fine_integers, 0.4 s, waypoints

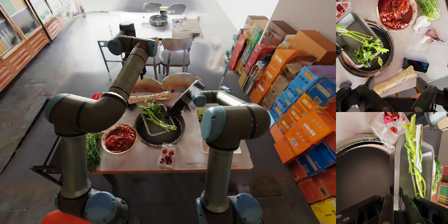R 562 32 173, -26 63 -73, -27 68 68, 11. L 710 244 399, -1 0 -100, 30 95 0, 87. Camera -119 43 1036, 65 -1 -76, 0 -100 2
56206,3170,17312,5257,-27485,-10775,1134,71010,24399,39869,-4804,-30904,25,8699

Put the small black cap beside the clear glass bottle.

59554,2606,9060,4734,-27959,-10499,0,71007,24388,39873,-4820,-30900,24,8711
